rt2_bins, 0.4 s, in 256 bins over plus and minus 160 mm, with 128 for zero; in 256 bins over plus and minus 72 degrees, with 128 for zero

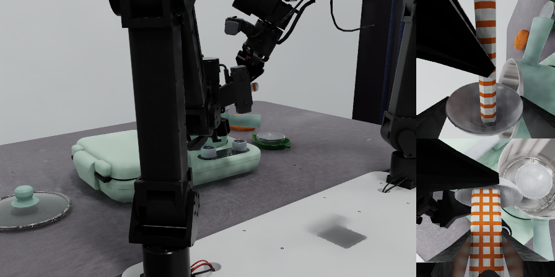R 250 -46 205, 35 32 -88, 70 -72 2, 33. L 286 -8 192, 70 -71 -2, -14 -11 -98, 77. Camera -440 593 361, 75 -61 -27, -63 -78 0

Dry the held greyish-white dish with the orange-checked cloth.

0 135 120 128 128 128 128 193 129 129 128 128 128 129 66
